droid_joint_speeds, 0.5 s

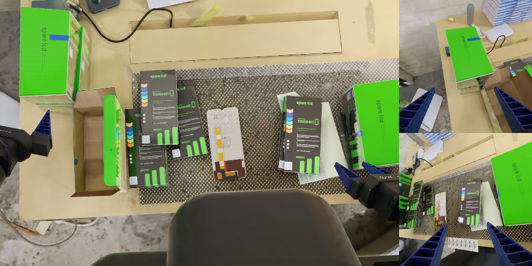R joints 45 -26 -27 -144 -76 63 -94, 205 -273 170, 62 37 -69, 2 -89 -46, 67. L joints 26 36 28 -141 55 60 97, 337 334 229, 77 -18 -61, -25 -97 -3, 103. Camera 133 20 1135, 15 -1 -99, -6 -100 0

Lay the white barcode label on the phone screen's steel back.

[0.10, 0.33, 0.38, 1.38, -1.21, 0.03, -0.92, 0.68, 0.00, 0.00, 0.00, 0.00, 0.00, 0.00, 0.00, 0.00]
